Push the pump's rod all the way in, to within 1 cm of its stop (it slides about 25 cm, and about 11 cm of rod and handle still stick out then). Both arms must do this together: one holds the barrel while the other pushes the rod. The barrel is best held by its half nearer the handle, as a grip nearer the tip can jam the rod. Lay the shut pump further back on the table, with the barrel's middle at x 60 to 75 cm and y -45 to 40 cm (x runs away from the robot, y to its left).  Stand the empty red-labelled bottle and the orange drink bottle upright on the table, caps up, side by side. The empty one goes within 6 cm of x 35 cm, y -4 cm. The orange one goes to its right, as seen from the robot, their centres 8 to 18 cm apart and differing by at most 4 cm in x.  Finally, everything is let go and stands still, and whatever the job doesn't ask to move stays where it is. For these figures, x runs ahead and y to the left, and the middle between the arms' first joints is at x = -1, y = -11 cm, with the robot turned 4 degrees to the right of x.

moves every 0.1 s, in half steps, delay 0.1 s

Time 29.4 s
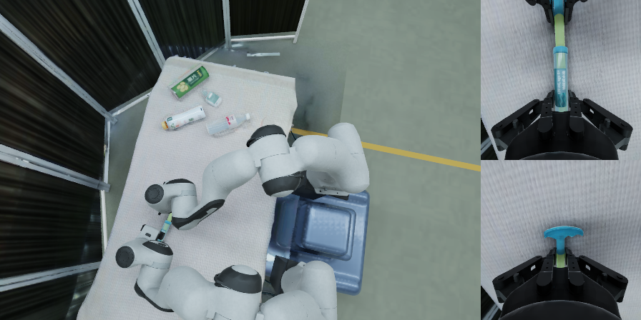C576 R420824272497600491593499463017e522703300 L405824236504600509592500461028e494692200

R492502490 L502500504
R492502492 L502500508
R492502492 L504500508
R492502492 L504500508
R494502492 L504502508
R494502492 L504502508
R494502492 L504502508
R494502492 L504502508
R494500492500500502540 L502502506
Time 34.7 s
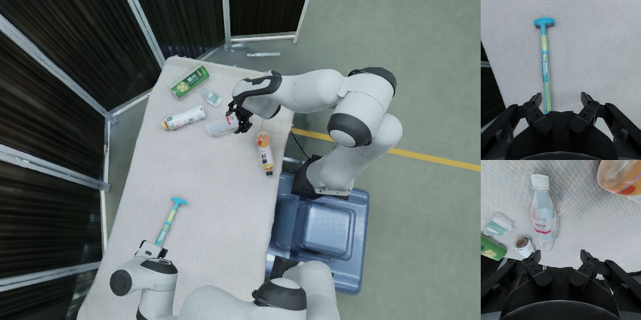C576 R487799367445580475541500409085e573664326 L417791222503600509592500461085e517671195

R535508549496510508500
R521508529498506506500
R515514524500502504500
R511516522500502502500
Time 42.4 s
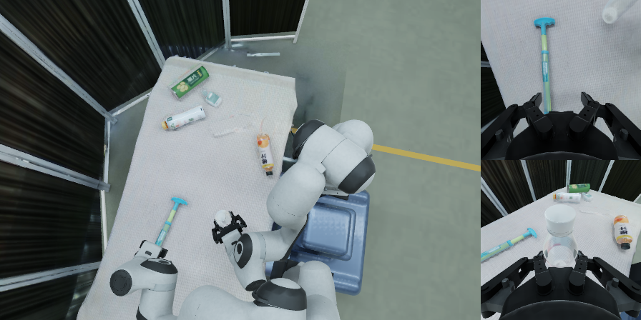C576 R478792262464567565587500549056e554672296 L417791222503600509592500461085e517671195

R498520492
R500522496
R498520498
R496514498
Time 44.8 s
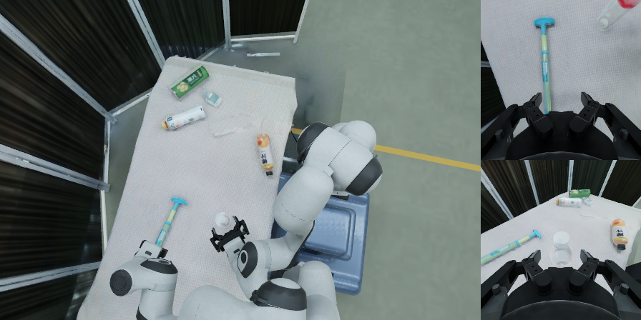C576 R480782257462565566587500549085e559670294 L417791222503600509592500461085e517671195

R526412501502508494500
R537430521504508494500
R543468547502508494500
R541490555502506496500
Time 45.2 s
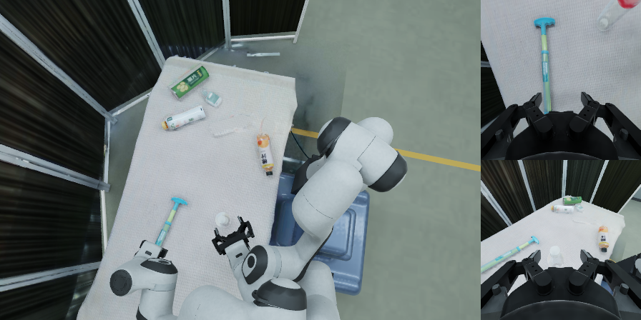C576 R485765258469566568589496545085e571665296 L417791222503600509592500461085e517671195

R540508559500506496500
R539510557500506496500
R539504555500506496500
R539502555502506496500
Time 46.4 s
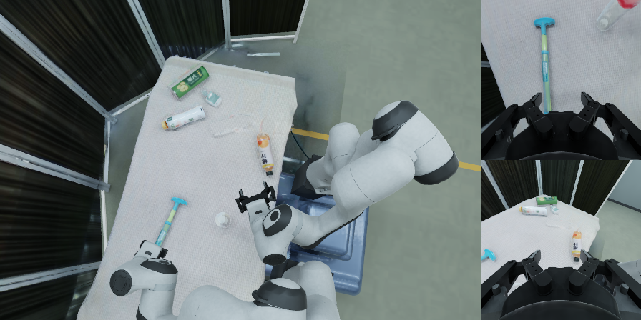C576 R509769293486566574594486531085e602661301 L417791222503600509592500461085e517671195

R531532549500506496500
R531536549500506498500
R529542545502506498500
R525544543502506498500
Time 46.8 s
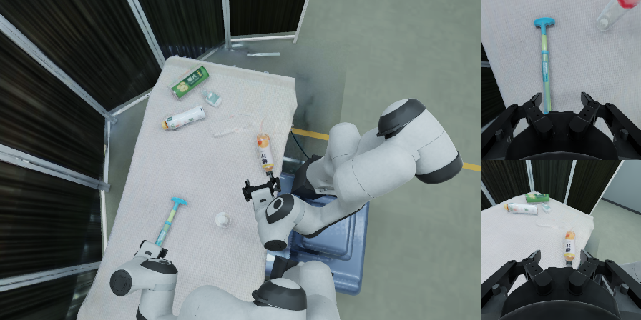C576 R517777304492565575595483526085e604661302 L417791222503600509592500461085e517671195

R521548539500508496500
R517552538500508496500
R515556534500506496500
R515558532502506496500
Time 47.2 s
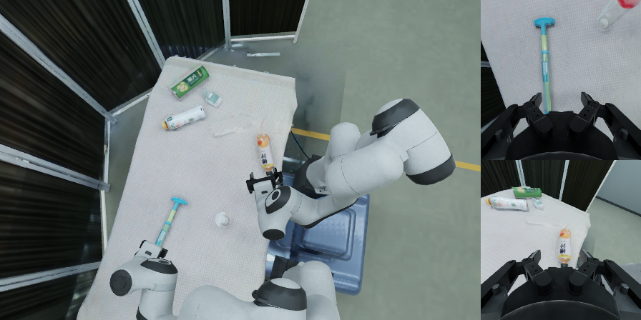C576 R521786311498565576596479521085e599661302 L417791222503600509592500461085e517671195

R515560530502506496500
R511558530502506496500
R504536518
R504528516
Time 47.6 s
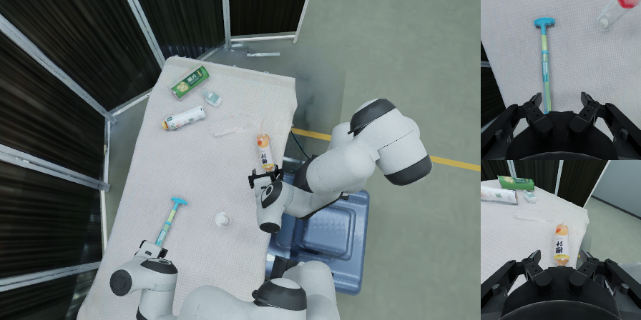C576 R524798317503565576596476517085e586661302 L417791222503600509592500461085e517671195

R506524514500502502500
R510534518
R504528514
R500518510500500500500
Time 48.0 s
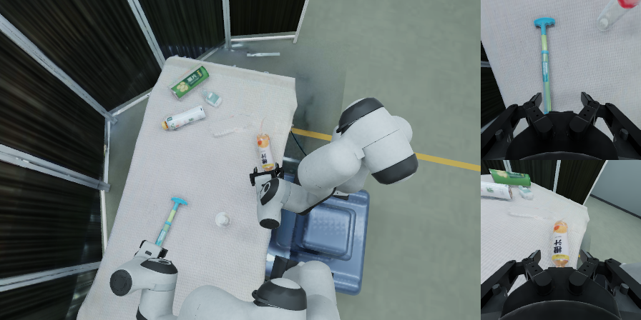C576 R525804319504565576596476515085e579662303 L417791222503600509592500461085e517671195

R502514508
R504516508
R502516508
R502512508
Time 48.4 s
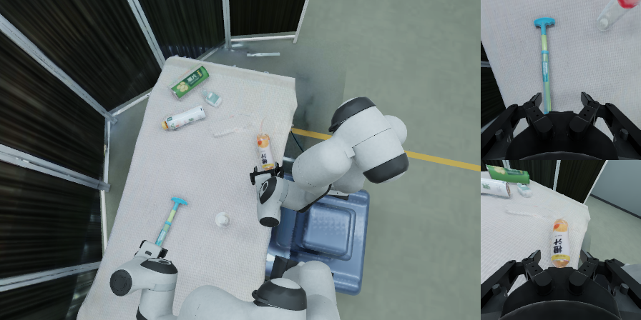C576 R526807321505565576596475515085e575663304 L417791222503600509592500461085e517671195

R502512508
R502512508
R502508504
R500502502
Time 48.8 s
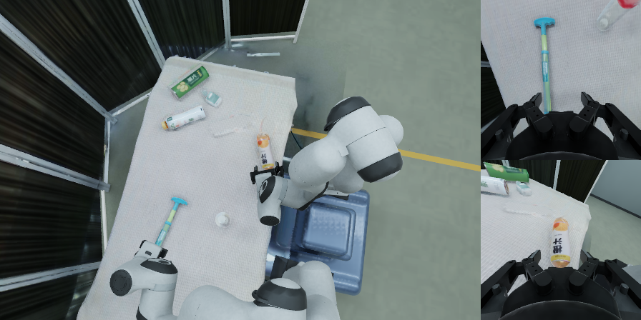C576 R527809322505565576596475515085e572663304 L417791222503600509592500461085e517671195

hold
hold
R500514516
R501528532500502500500
R503542544
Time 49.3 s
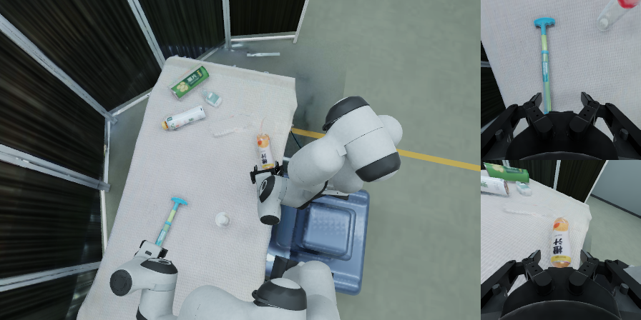C576 R527811325505564576596475515085e569664305 L417791222503600509592500461085e517671195

R499538540500504500500
R497524526
R499518520
R501516520
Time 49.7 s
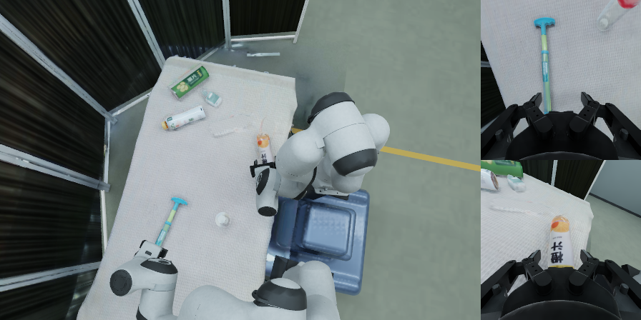C576 R527817331506564576596475513085e561667309 L417791222503600509592500461085e517671195

R501518520
R500512514
R498508508
R500508510
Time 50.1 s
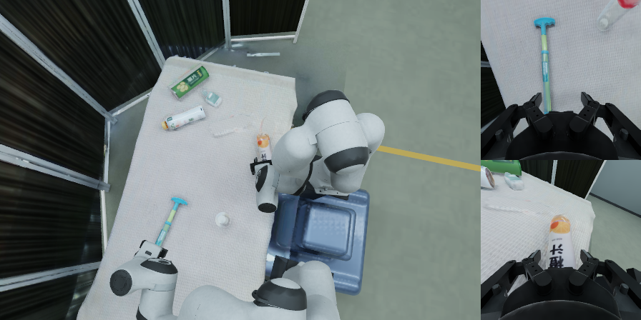C576 R527819334506564576596475513085e558668311 L417791222503600509592500461085e517671195

R500512512
R500512514
R498508508
R500506506500500500460
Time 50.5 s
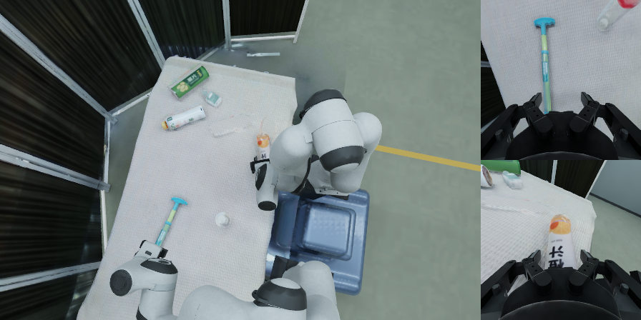C576 R527821336506564576596475513085e556669312 L417791222503600509592500461085e517671195

R500504504500500500460
R500504504500500500460
R498502502500500500460
R500502500500500500460
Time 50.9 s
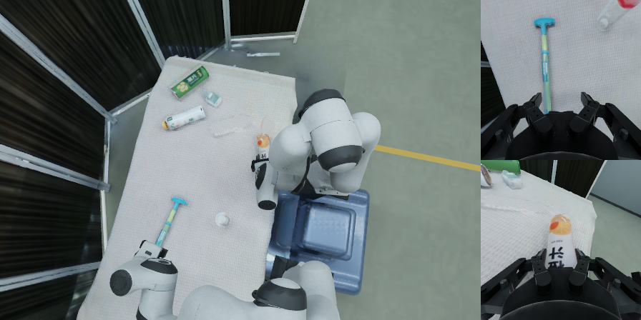C576 R527822337506564576596475513059e555669312 L417791222503600509592500461085e517671195

R500502500500500500460
R500502500500500500460
R492478492496502500460
R484454482494502500490
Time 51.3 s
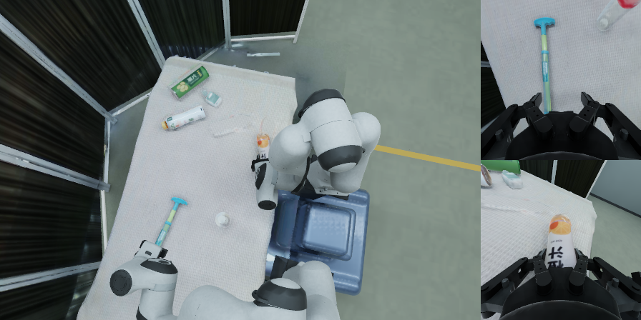C576 R527822337506564576596475513056e557668312 L417791222503600509592500461085e517671195

R479434477480504497490
R485432478472508495490
R487442480464512493490
R484446482466510493490
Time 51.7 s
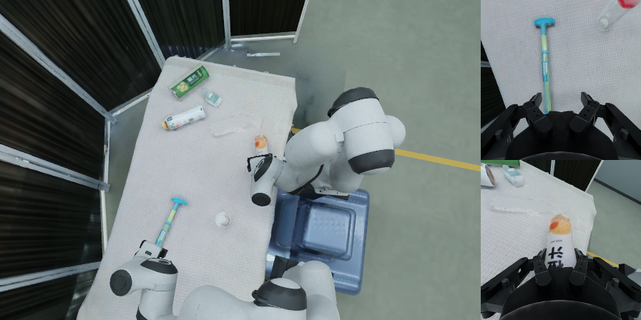C576 R523811332511576564596475513056e574662309 L417791222503600509592500461085e517671195

R481450472466510497490
R481450472466512499490
R479452469466512499490
R475454467464512499490
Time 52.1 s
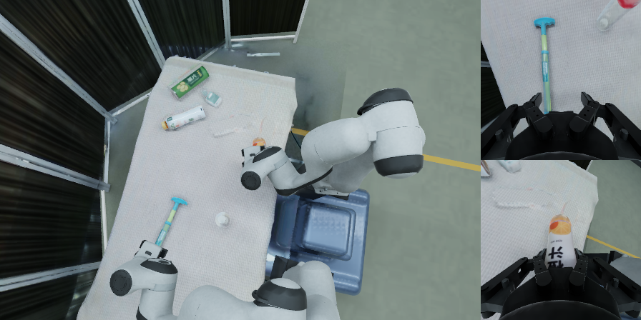C576 R519802327517589542597477511056e590660307 L417791222503600509592500461085e517671195

R473458463464512501490
R471462461464512501490
R469466459464512503490
R467468457464512505490
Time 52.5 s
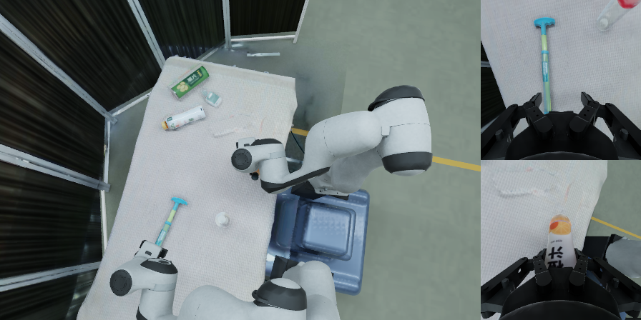C576 R512794320518597516598480507056e595660309 L417791222503600509592500461085e517671195

R465474455464514507490
R465478453464514507490
R463482451462514507490
R459486451462516509490
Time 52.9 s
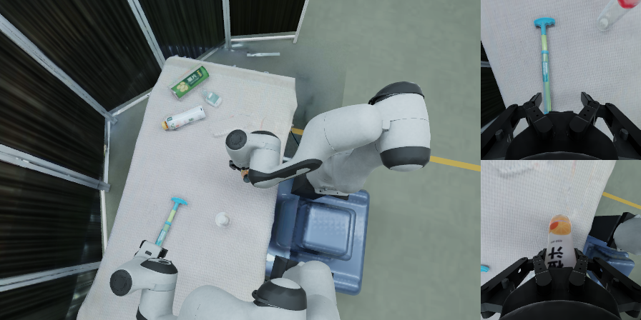C576 R505790311514598489599486500056e594660311 L417791222503600509592500461085e517671195

R459490451464516511490
R459492449464516513490
R459494449464516513490
R457496451464518513490
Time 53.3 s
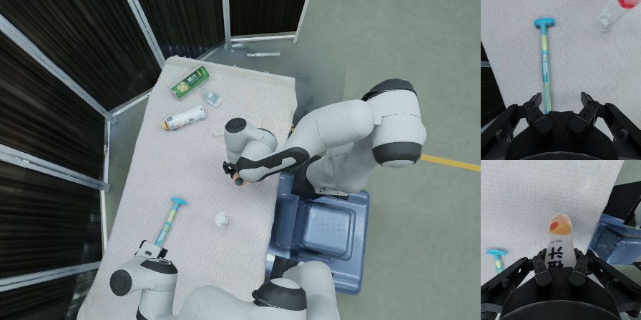C576 R497789302504593464599492491056e589660313 L417791222503600509592500461085e517671195

R455502453466518515490
R457508451466518517490
R463522457470516515490
R471528467476514513490
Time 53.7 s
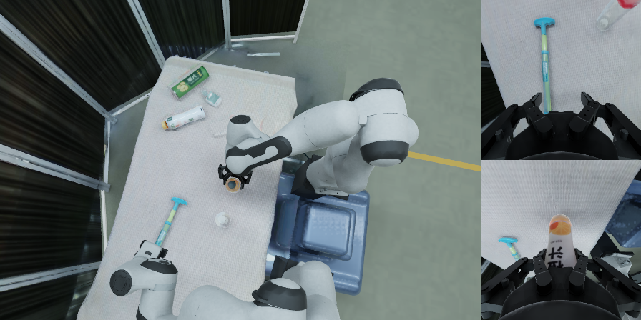C576 R488792292488580441597498477056e581661314 L417791222503600509592500461085e517671195

R477524477482510510490
R486518484490504506490
R492514490
R494514494
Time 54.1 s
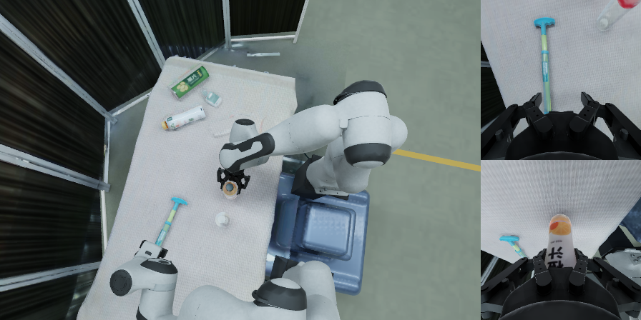C576 R486797289483575437596499473056e573662313 L417791222503600509592500461085e517671195

R494510494
R494506494
R494504492
R496506494
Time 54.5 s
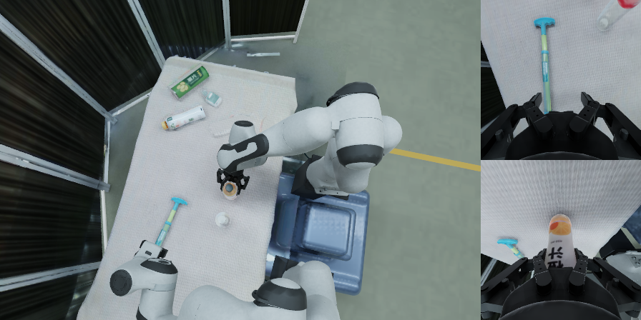C576 R485801289483575436596499473056e569663313 L417791222503600509592500461085e517671195

R496508494
R498510496
R500510496
R502510496
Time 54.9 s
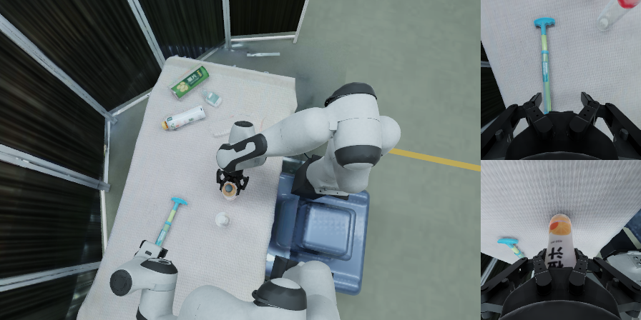C576 R485801289482575436596500473056e568664313 L417791222503600509592500461085e517671195

R502510498
R502510498
R502510498
R502510498
R502510498
R502510498
R502504498500500500528
R502500498500500500528
R504482506500500500528
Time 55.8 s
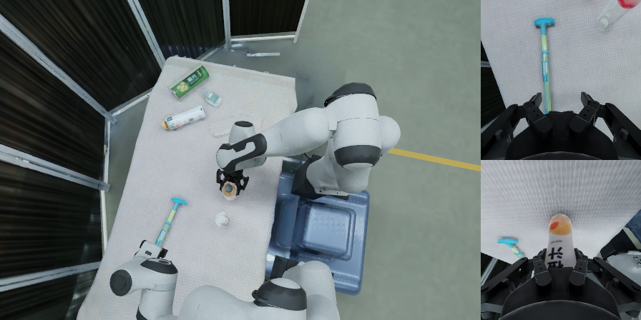C576 R485802289482575436596500473060e569664313 L417791222503600509592500461085e517671195

R506462514500500502521
R511432530500500502512
R517422538
R517416542
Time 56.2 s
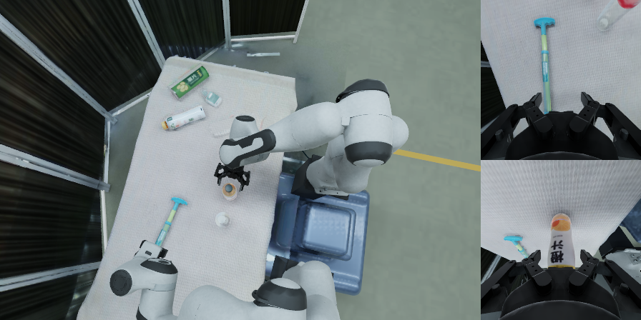C576 R486793293481575437596501472085e577662314 L417791222503600509592500461085e517671195

R517416540
R517428534
R515438528
R510470512
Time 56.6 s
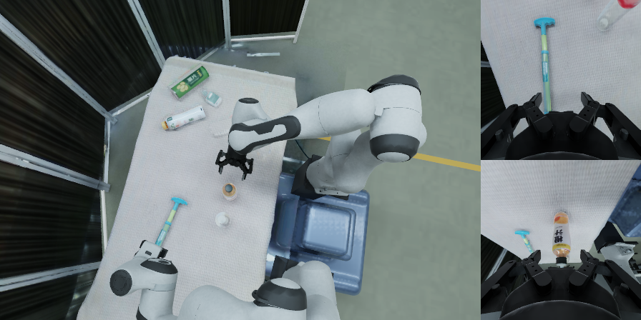C576 R488776303481575436596500472085e592660316 L417791222503600509592500461085e517671195

R504490500
R502502494
R500500496
R500496496
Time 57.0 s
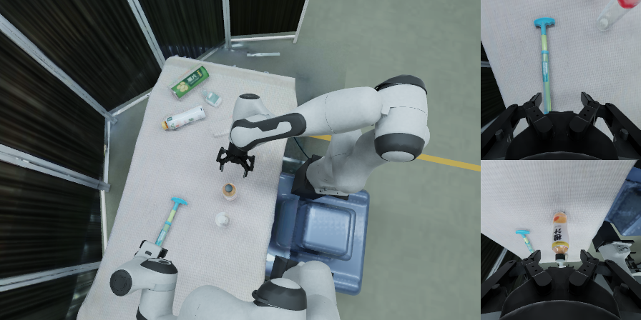C576 R489775303482575436596500473085e594660316 L417791222503600509592500461085e517671195

R500498496
hold
hold
hold
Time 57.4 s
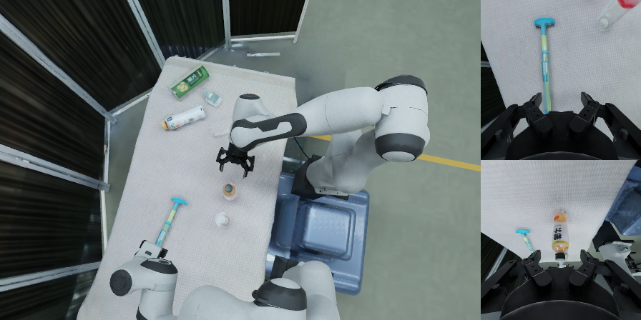C576 R489775303482575436596500473085e595660316 L417791222503600509592500461085e517671195

hold
hold
hold
hold
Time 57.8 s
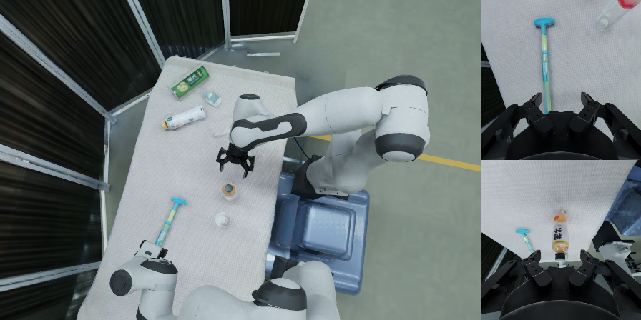C576 R489775303482575436596500473085e595660316 L417791222503600509592500461085e517671195

hold
hold
hold
hold
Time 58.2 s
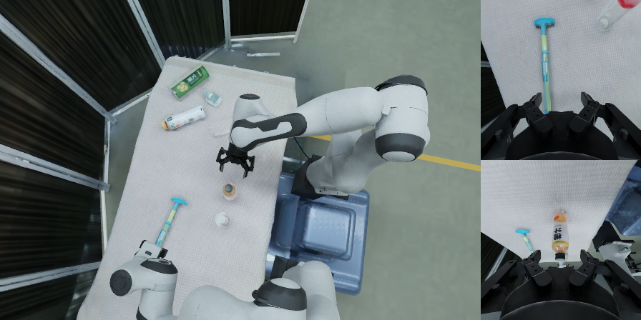C576 R489775303482575436596500473085e595660316 L417791222503600509592500461085e517671195

hold
hold
hold
hold
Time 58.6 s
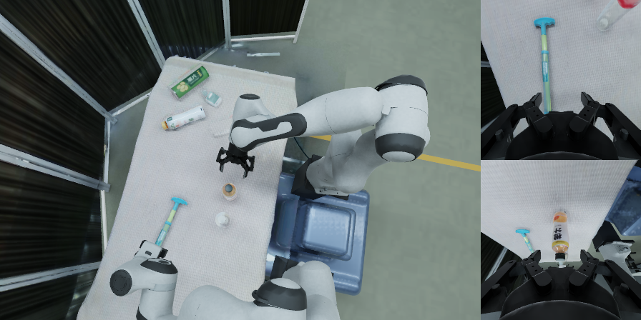C576 R489775303482575436596500473085e595660316 L417791222503600509592500461085e517671195

done
